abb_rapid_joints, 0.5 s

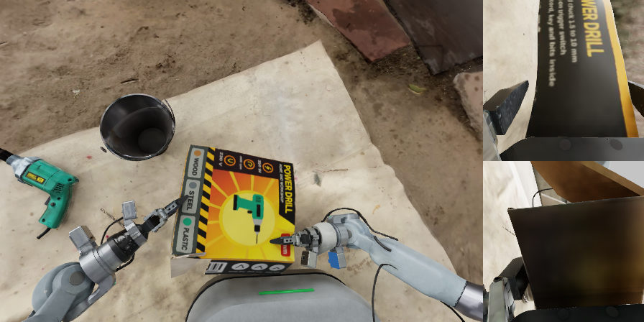R joints -57 54 -36 73 -91 34 60, 182 60 247, -1 99 15, 13 -15 98, 84. L joints 104 -26 -20 -89 -110 26 46, 301 278 272, 60 -76 -26, 14 -22 97, 101. Camera 298 201 852, 18 -12 -98, -2 -99 12
T_ROB_R: MoveAbsJ [-56.7,53.7,-35.9,73.3,-91.0,34.4,60.1], vmax, fine, tool0;
T_ROB_R: g_MoveTo 84.4;
T_ROB_L: MoveAbsJ [103.8,-25.6,-20.5,-89.2,-110.0,26.0,46.2], vmax, fine, tool0;
T_ROB_L: g_MoveTo 101.4;

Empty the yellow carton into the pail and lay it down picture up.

T_ROB_R: g_MoveTo 43.6;
T_ROB_L: MoveAbsJ [97.8,-26.6,-15.5,-89.5,-111.0,25.2,43.1], vmax, fine, tool0;
